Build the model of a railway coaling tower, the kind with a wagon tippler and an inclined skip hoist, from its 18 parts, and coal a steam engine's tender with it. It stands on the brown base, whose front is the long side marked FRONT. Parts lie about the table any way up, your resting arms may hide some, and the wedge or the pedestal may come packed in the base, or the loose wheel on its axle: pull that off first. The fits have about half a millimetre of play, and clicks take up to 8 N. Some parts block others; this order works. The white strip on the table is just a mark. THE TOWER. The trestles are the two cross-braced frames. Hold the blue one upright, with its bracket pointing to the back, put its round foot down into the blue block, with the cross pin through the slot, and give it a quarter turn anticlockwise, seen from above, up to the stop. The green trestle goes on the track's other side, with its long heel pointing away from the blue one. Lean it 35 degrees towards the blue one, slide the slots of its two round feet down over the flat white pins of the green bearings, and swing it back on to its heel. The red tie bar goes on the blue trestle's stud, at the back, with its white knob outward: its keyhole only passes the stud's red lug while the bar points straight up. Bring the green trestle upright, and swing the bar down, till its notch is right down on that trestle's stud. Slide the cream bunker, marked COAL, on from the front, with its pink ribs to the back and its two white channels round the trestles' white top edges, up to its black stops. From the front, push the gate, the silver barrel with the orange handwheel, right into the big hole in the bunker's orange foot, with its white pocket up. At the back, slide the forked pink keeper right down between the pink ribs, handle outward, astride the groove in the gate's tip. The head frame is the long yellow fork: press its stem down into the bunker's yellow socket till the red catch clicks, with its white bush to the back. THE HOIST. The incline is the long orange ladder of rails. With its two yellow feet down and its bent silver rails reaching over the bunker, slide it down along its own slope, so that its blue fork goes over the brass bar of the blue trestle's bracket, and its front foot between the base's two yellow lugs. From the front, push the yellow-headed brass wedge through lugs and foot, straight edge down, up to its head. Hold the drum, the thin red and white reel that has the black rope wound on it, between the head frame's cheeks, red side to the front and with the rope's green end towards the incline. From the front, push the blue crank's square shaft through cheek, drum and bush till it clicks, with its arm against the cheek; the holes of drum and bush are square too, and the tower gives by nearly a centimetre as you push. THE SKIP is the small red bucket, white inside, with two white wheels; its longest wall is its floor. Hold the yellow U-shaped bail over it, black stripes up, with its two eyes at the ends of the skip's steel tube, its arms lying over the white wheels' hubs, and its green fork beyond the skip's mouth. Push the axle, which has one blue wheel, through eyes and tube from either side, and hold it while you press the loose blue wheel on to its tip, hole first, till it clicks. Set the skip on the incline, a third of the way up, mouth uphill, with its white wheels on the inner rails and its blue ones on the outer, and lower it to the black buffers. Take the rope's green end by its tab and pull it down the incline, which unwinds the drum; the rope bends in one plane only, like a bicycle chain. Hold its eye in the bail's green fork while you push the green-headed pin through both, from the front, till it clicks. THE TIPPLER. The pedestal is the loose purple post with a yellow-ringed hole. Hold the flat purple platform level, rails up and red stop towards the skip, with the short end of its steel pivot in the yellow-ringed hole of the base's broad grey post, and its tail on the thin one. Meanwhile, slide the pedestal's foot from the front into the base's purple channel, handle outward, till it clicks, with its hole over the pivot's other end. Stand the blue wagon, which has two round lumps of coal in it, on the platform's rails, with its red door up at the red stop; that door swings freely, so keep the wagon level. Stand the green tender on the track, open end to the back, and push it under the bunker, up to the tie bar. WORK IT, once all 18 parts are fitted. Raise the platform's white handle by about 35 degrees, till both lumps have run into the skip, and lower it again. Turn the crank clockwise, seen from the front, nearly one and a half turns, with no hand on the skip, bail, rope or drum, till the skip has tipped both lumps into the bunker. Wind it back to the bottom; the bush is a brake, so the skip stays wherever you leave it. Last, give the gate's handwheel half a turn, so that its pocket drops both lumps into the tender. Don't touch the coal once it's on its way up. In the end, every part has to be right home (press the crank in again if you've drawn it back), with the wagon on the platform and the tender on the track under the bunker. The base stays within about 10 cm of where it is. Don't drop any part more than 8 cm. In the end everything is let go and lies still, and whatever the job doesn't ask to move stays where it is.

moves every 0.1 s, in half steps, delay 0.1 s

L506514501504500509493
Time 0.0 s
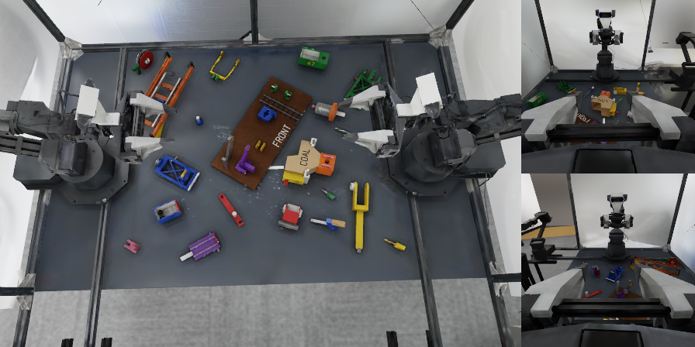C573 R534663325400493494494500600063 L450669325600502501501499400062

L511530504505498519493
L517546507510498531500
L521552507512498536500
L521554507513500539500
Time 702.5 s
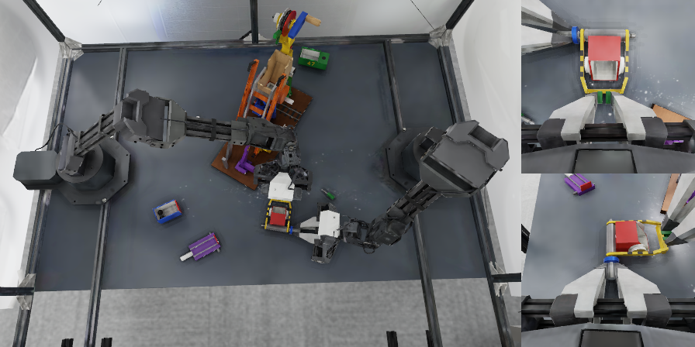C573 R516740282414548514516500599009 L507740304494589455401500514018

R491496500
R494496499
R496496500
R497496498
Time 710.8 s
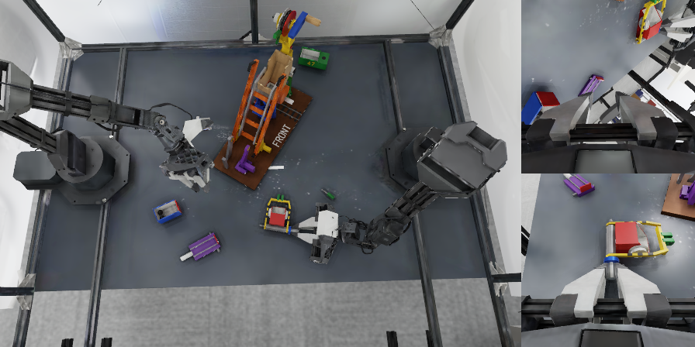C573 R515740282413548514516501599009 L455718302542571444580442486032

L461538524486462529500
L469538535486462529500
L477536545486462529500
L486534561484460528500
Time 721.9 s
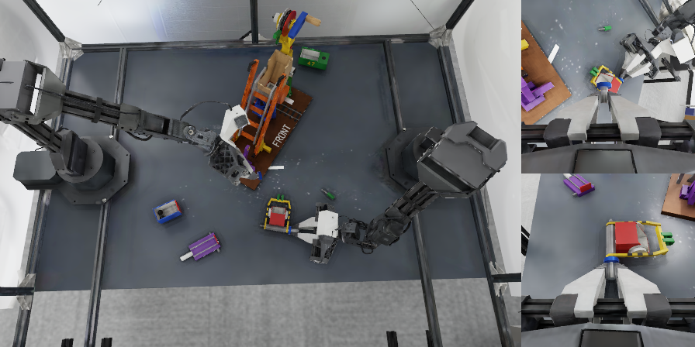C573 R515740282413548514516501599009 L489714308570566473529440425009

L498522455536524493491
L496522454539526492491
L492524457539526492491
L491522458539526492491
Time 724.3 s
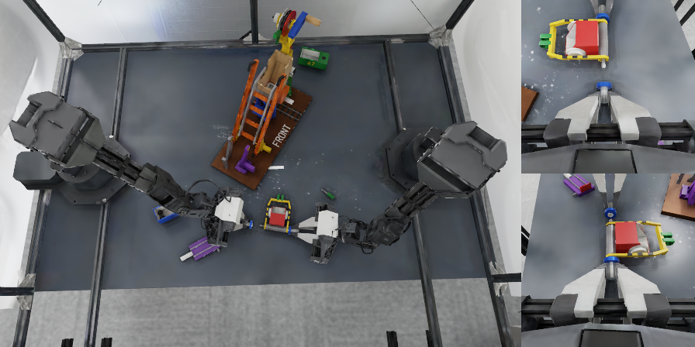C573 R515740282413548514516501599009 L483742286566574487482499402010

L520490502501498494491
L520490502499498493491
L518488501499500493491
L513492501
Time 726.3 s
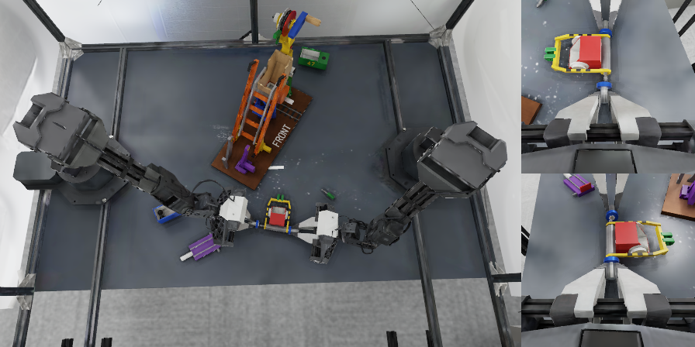C573 R515740282413548514516501599009 L487740286569571488484499401009

L503500495
L502502497
L500500496
hold
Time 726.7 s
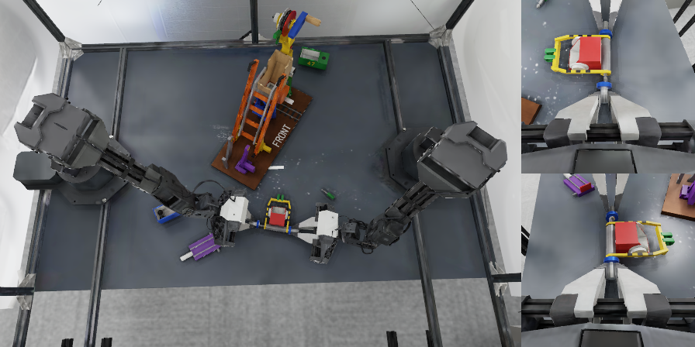C573 R515740282413548514516501599009 L488740286570571488484499401009

hold
hold
hold
hold
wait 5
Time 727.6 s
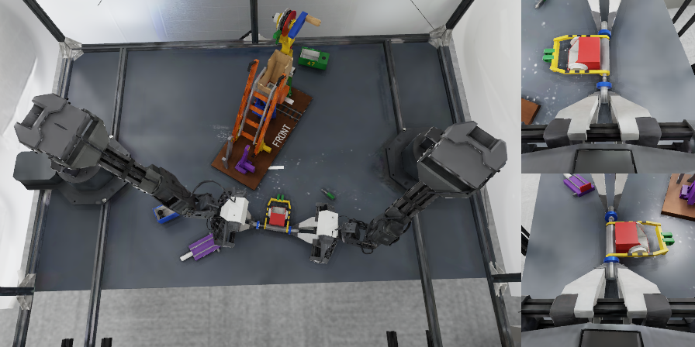C573 R515740282413548514516501599009 L488740285570571488484499401009

hold
L503502499
L504502500501500498491
L504502500
L504502500
L507500499
L507502499
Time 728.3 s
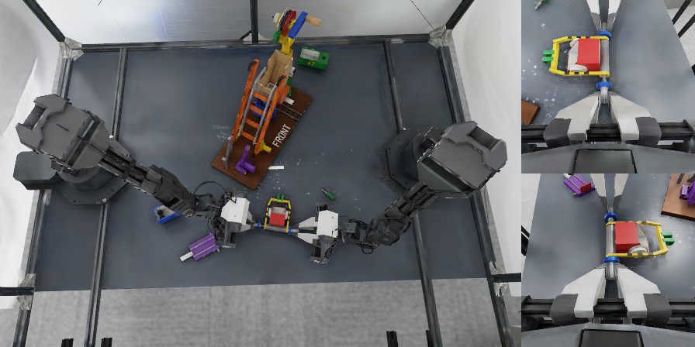C573 R515740282413548514516501599009 L488740285570571488483500401009

L509500500
L508502502
L507502499
L509502500
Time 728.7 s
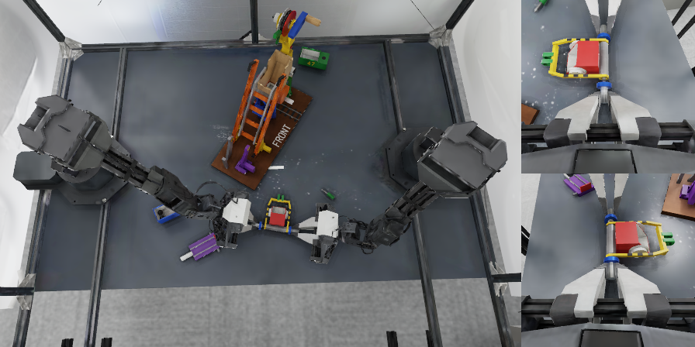C573 R515740282414548514516501599009 L489740285570570488483500401009

L508502502
L509502500
L508502502
L509500500
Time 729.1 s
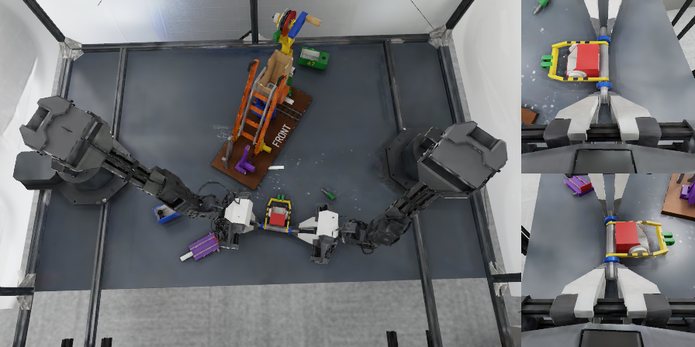C573 R515740282414548514516501599009 L491740285570570488483500401009

L508502502
L500500500
L500500500
hold
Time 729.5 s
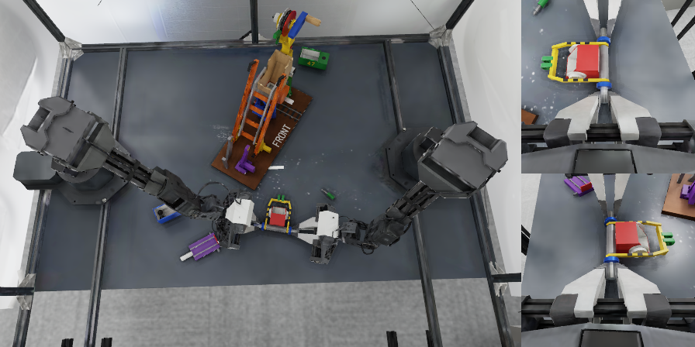C573 R515740282413548514516501599009 L491740285570571488483500401009

hold
L503498502
L506496501
L508496502
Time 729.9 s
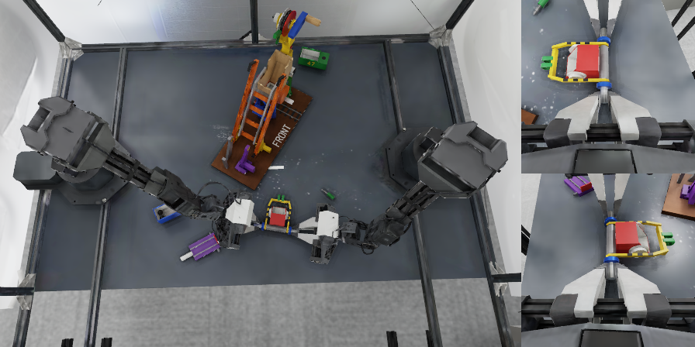C573 R515740282413548514516501599009 L491740285570571488483500401009

L510494503499498497491
L509490505
L510488506
L509490508
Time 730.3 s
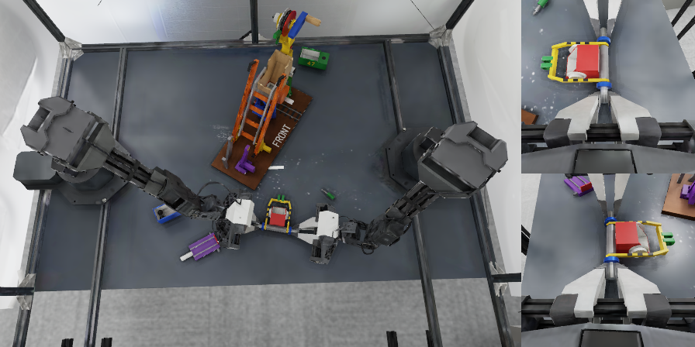C573 R515740282413548514516501599009 L491740285570571488483500401009

L510488506
L510488506
L510488506
L510488506
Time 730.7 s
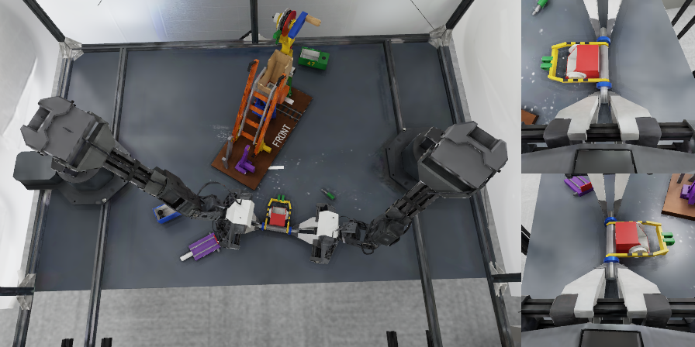C573 R515740282413548514516501599009 L491740285570571488483500401009

L509490508
L510488506
L510488506
R500500500500500500514 L509488508497498496514
R499500502500502500510 L509488508497498496510
R499500502500500500507 L510488506500498496507
L506492506
L504494505
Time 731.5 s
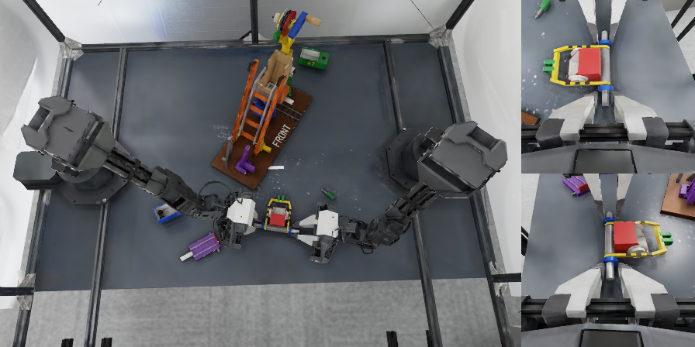C573 R515740282414548514516501599019 L492739285571570489483501401019

hold
hold
hold
hold
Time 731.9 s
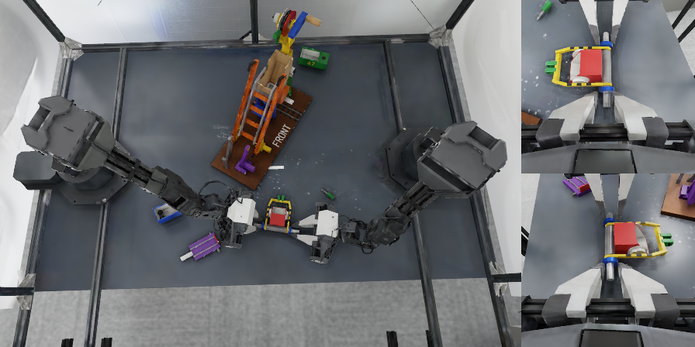C573 R515740282414548514516501599019 L492739285571570489483501401019

hold
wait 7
R514494496 L487488502
R525486496 L477480503
R540458490 L468454487493506501540
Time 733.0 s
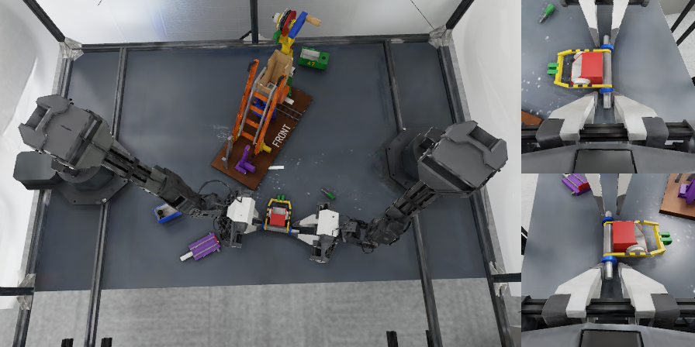C573 R516740282414549514517501599019 L492736286572568489484500401019

R548436488 L461436467486514501540
R531420474494494499500 L467432452482518504529
R513418461488488498500 L476436445484522505510
R503434445479478497500 L480446450489520508500
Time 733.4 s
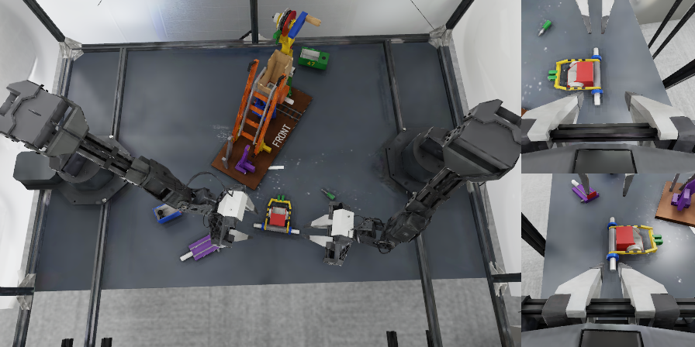C573 R522727279414550510513503599019 L488723280570567477477491403061

R500448427472472496500 L485446457492518507500
R500468443481478496500 L492460470495512504500
R502464439480476495500 L495468481498510503500
R498470455485484498500 L496476491507504504500
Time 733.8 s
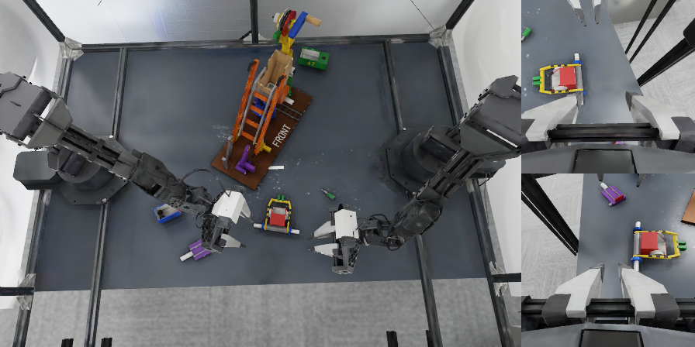C573 R523721269416553491499516599019 L485716275566567467470484406061

R499460444482478499500 L497460496510504503500
R505448434479472497500 L501448510517502503500
R512434422474464497500 L504436521523500499500
R521426422474462497500 L515432538529496498500
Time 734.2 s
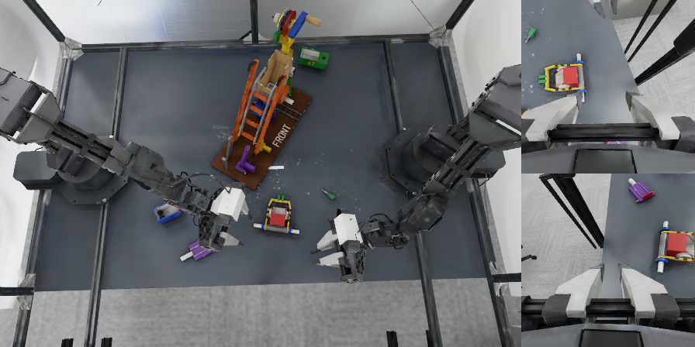C573 R526715259420553471484527595019 L485708278565571473474488404061

R526422425477460496500 L527428550534494496500
R531424437481460496500 L536442550538498501500
R533424445485462498500 L544456548538500505500
R524440461489472499500 L539474538530502508500
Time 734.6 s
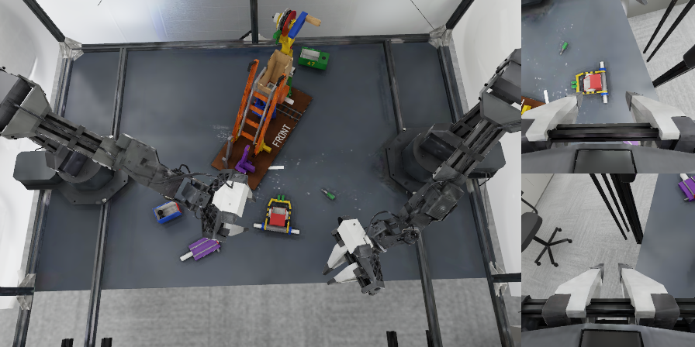C573 R531705249431551450466538586019 L489698285566574488475505403061

R527438467492472498500 L535494527528508511500
R535434469494468499500 L537504521528512516500
R531438474494474499500 L531510515522512517500
R538442482491470500500 L528510511520514518500
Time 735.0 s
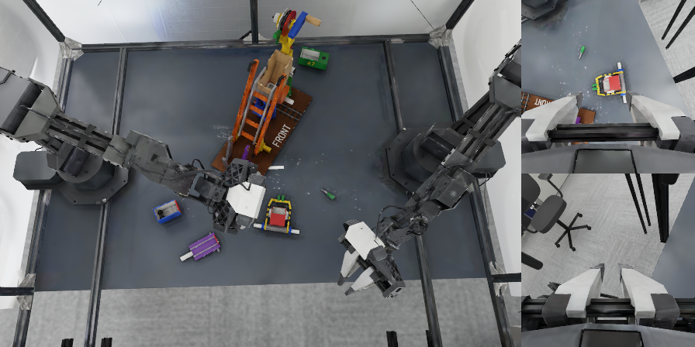C573 R540695244444550434449542575019 L495694291560580498469522408061

R521458487494480499500 L520510505511510513500
R507472492500492500500 L513512501505504507500
R517466494504488500500 L517512503508510511500
R527458492506482501500 L519512504511512513500
